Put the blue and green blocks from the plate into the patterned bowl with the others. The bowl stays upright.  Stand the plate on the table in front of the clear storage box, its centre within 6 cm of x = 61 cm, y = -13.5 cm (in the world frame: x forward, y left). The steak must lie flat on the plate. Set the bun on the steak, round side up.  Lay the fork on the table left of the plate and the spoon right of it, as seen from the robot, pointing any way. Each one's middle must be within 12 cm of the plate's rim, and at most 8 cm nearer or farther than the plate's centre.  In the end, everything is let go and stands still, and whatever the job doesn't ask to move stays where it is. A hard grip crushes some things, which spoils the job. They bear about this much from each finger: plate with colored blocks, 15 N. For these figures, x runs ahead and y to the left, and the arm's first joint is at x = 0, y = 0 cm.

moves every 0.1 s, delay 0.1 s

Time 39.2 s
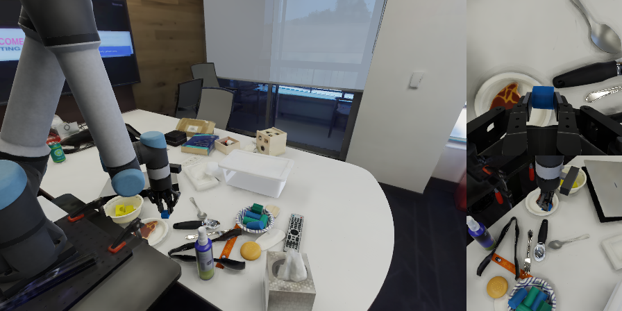C527 R436643415500600500597500476028

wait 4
R505501502
R521503506
R546505512500501500490
R574507517500502500490
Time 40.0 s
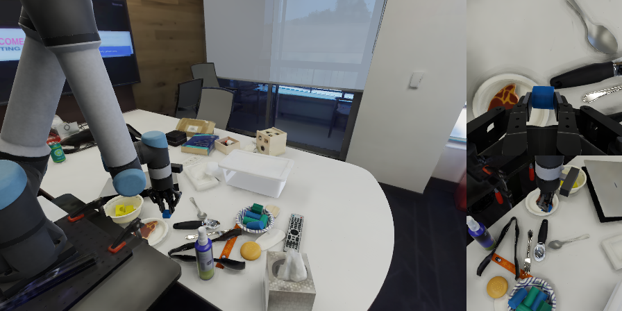C527 R438643415500600500597500475028

R603507519500503500490
R626506519500504500490
R603504513500503500490
R614501509500504501490
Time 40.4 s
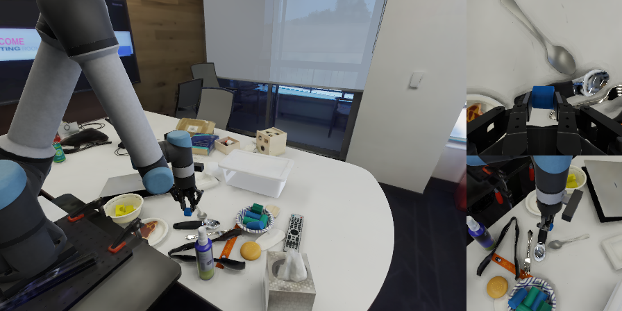C527 R460645420500600500596500473028

R621498504500504501490
R632495498500504501490
R605496497500503501490
R603494492500503501490
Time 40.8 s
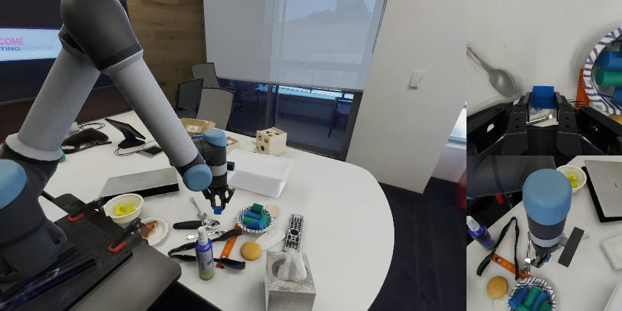C527 R489644421500600500595500469028

R594493488
R586492487500503500490
R569493488
R546496491
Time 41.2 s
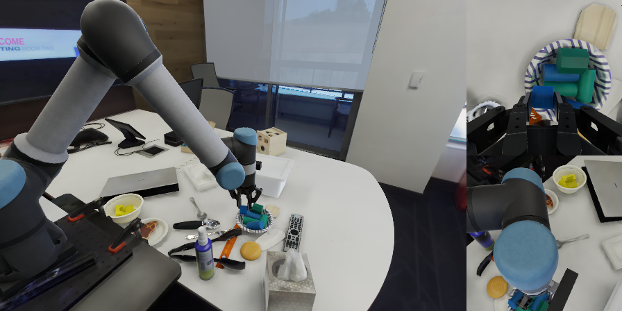C527 R512642418500600500594500467028

R527498494
R513500496
R505501498
R502502499
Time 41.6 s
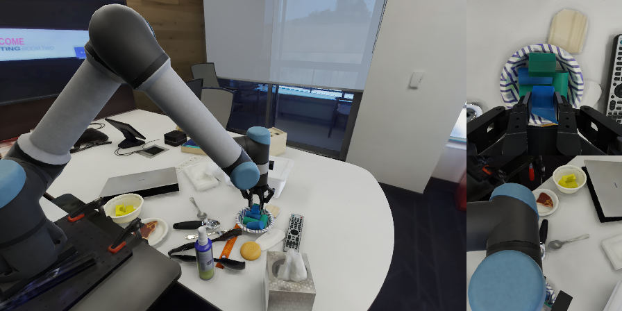C527 R521641417501600500594499466028

R500502499
R499502500
hold
hold
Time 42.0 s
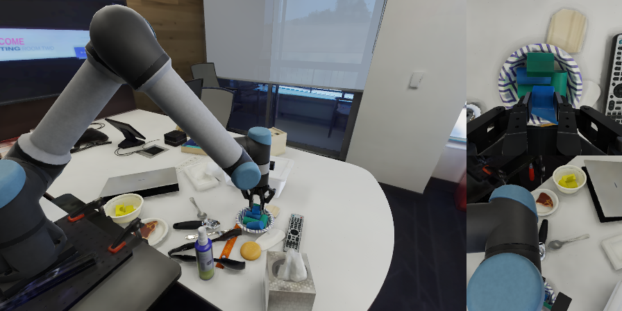C527 R522641416500600500594500466028

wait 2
R500506500
R500512500
R500518500
R500521500
R501520500
